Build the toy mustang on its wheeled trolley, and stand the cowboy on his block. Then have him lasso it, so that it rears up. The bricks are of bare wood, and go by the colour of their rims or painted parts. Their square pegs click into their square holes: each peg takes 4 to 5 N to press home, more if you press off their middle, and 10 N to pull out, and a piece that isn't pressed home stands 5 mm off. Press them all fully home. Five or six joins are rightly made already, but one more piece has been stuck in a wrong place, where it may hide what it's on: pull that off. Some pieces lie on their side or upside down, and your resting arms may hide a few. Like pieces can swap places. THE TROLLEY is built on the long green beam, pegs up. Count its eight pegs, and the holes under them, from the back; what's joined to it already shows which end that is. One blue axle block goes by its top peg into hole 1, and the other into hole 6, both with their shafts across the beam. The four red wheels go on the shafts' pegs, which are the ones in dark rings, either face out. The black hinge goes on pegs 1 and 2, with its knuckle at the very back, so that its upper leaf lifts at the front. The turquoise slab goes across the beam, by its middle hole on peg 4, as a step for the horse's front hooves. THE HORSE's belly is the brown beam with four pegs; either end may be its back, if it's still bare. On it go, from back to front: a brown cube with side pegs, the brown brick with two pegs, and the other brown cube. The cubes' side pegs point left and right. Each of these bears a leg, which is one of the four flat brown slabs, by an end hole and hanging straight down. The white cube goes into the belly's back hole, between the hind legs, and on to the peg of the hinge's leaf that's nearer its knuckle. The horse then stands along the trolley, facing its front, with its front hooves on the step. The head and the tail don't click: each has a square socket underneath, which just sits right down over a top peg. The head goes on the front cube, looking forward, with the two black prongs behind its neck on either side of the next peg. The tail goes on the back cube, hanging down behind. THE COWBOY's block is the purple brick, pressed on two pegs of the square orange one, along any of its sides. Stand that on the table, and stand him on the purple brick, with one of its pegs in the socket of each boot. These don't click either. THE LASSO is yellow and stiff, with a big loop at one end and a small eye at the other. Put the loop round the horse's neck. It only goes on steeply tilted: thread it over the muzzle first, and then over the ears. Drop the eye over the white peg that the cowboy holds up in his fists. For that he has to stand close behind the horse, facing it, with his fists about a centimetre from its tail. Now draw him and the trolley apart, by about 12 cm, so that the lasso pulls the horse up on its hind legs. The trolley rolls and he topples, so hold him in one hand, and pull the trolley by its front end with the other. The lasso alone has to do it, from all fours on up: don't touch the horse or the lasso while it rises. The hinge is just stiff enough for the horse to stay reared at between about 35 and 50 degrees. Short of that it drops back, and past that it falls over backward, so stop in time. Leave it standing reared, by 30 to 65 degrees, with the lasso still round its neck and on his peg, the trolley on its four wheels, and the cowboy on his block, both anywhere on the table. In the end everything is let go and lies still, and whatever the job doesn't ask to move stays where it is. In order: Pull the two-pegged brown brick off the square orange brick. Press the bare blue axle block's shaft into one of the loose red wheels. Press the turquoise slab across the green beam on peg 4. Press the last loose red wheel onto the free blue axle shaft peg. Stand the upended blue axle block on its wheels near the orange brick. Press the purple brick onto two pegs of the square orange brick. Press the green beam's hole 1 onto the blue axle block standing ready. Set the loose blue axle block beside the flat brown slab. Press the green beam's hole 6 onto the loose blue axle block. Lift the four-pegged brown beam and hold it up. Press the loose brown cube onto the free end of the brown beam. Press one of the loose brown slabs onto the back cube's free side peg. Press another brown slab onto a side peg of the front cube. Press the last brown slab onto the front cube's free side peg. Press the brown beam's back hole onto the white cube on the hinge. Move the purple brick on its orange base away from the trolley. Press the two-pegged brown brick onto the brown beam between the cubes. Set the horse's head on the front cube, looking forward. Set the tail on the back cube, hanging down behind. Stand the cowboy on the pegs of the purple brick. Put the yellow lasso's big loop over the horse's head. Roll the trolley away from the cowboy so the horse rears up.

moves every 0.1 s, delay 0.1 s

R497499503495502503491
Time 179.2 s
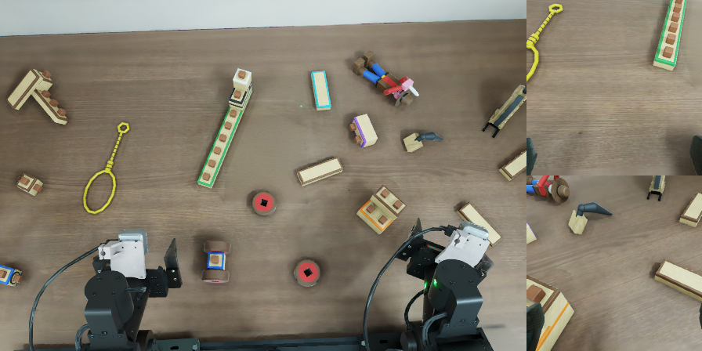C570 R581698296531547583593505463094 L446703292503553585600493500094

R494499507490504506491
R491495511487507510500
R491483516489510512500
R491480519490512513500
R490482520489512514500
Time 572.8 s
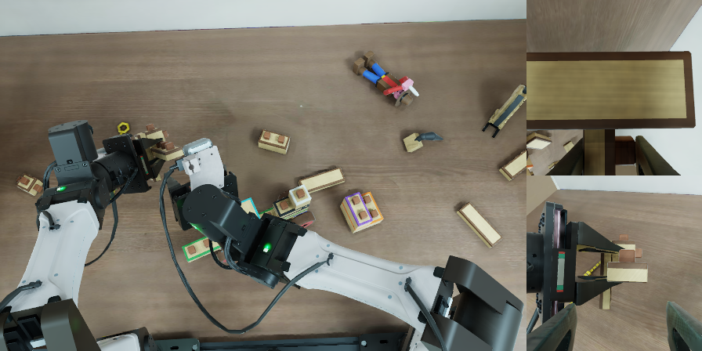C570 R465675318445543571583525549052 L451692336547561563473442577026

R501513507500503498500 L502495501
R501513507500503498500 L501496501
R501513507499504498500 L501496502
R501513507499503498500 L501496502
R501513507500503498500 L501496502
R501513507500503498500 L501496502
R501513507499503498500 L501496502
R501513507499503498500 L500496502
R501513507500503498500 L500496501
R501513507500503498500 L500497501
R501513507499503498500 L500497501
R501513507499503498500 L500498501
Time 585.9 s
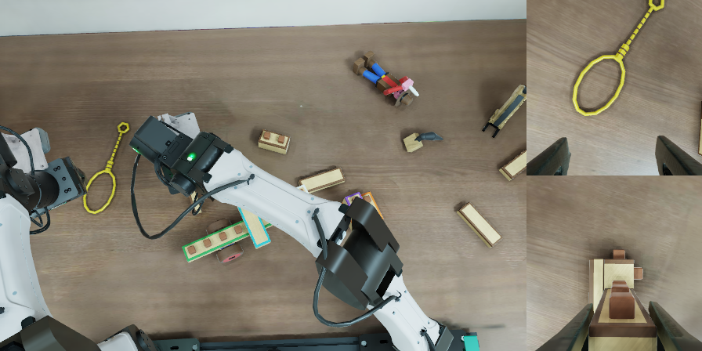C570 R466699329486591539595501531031 L411690316500591542592483535052

R501498500 L488501495499506511500
R501498500 L487501496499506512500
R502498500 L486502495499507513500
R502498500 L486503495499506512500
R501498500 L489502495498504509500
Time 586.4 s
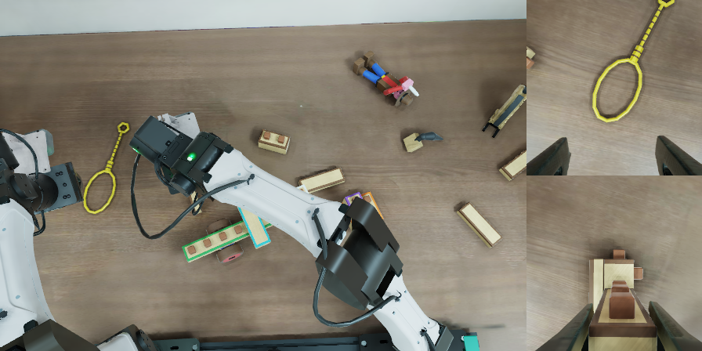C570 R466699329486591539595501531031 L409690315495590543596493527052

R501498500 L491500496498501506500
R502498500 L492499497499500505500
R502498500 L493499497499499504500
R501498500 L494499497499498503500
R501498500 L494499497499498502500
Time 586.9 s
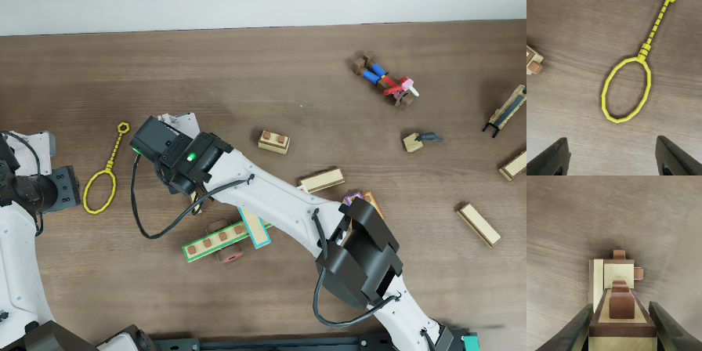C570 R466699329486591539595501531031 L408691315492590543597498523052

R501498500 L494499497
R501498500 L495498497
R501498500 L495498497
R501498500 L495498497
R501498500 L495498497
R502498500 L495498497
R501498500 L495499498
R501498500 L496499498
R501498500 L497499499
R501498500 L498499500
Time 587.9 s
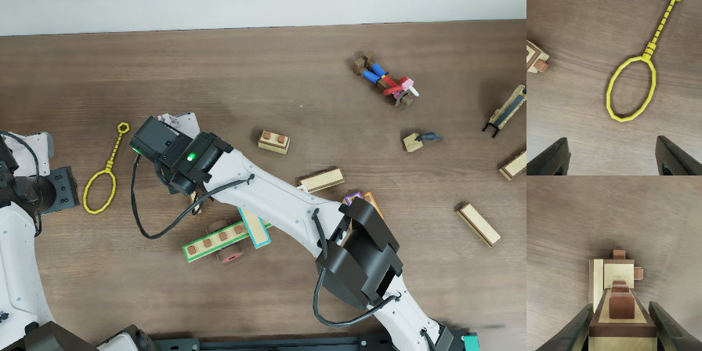C570 R466699329486591539595501531031 L406691314490590542597499524052

R501498500
R501498500
R501498500
hold
R501498500
R501498500
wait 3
R501500500
hold
R501501500500500500519
R501501500500500500519
R501501500500500500516
hold
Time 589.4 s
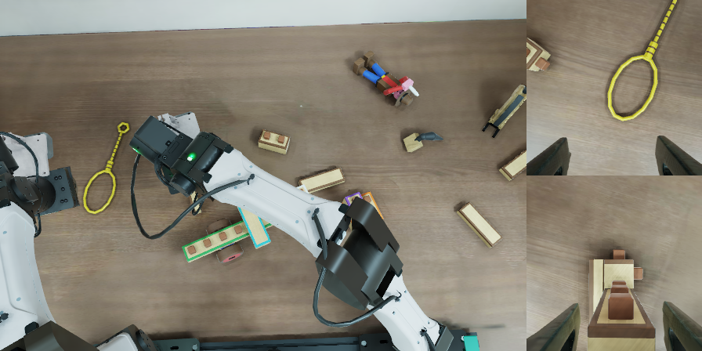C570 R466699329486591539595501531048 L406691314490590542597500525052

hold
hold
hold
hold
R500504499
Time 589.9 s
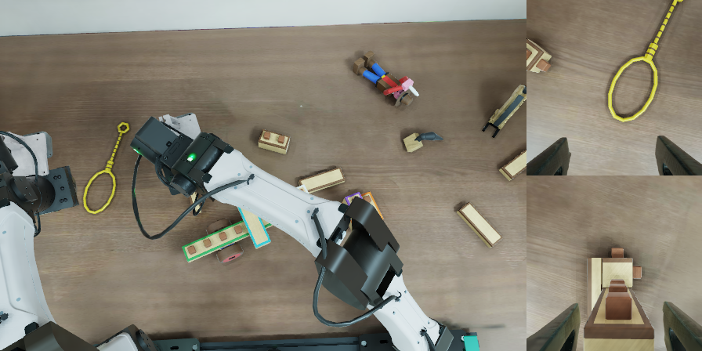C570 R466700329487591539595500531048 L406691314490590542597500525052

R500509498
R501513496
R501509497
R500507496
R498505497
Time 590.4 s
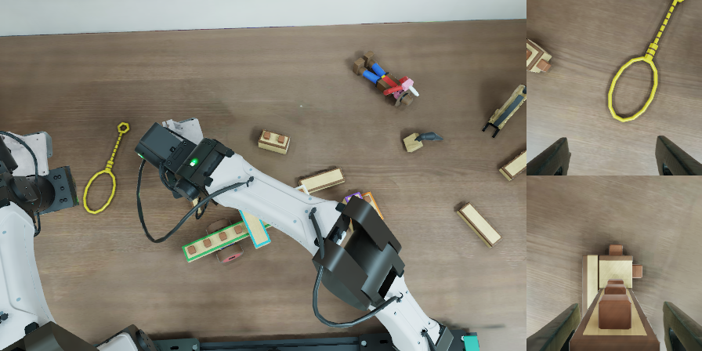C570 R467704329487591539595501531048 L406691314490590542597500525052

R499506496
R499506497
R499505497
R499505497500499500500
R499503497
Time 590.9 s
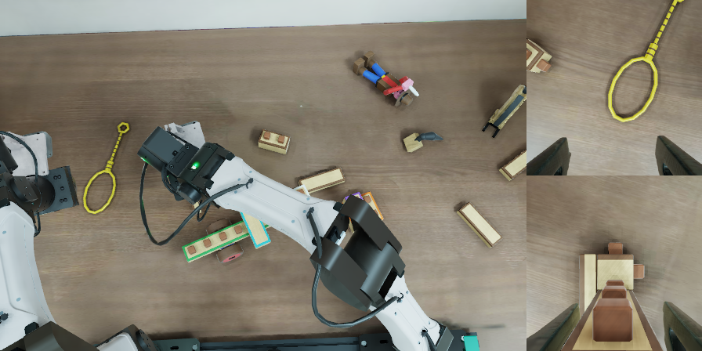C570 R467707328487591539595501530048 L406691314490590542597500525052

R498501497
R497499498
R498499498
R498499498
R498499498
R498498498
R498498498
R498498498
R498498498
R498499499
R498499499
R498499499
R498499499
R498499499
R499499499
R499499499
R499499499
R499499499
R499499499
R499499499
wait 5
R498500498
R497500497
R497501497
R497500497
R498501498
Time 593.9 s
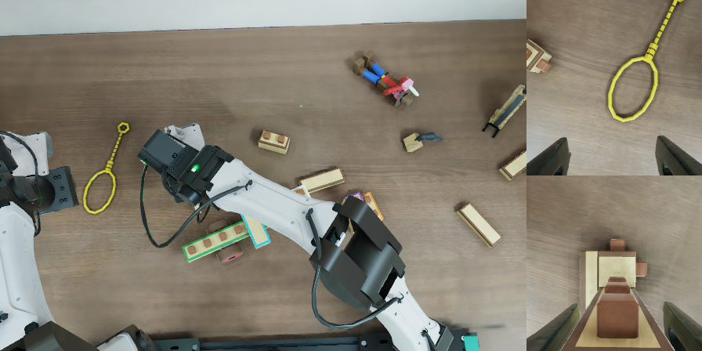C570 R467707328487591539595501531048 L406691314490590542597500525052

hold
hold
hold
R499501499500501499460
R499501500500501499460
R500500500501501500470
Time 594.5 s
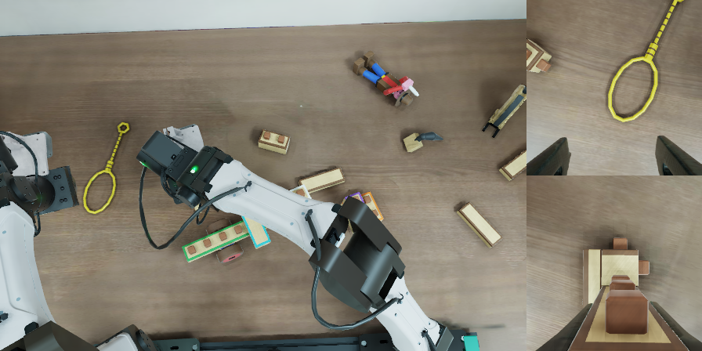C570 R466707327486591539595501532031 L406691314490590542597500525052

R500500501501501500470
R501501501500501499470
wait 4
L492503503499492499500
L484507506498485498500
L477510508497478498500
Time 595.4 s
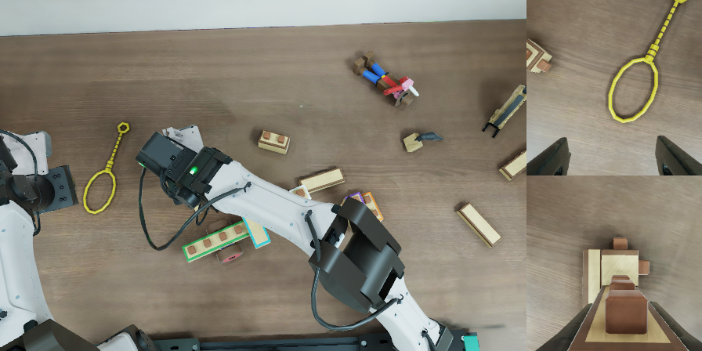C570 R466707327487591539595500531031 L405691315490591541596499527052

L473510509497474498500
R499500502 L472508510497473498500
R498500502 L471508510497472498500
R498501502 L472508509497472498500
R498501502 L473509507497471498500
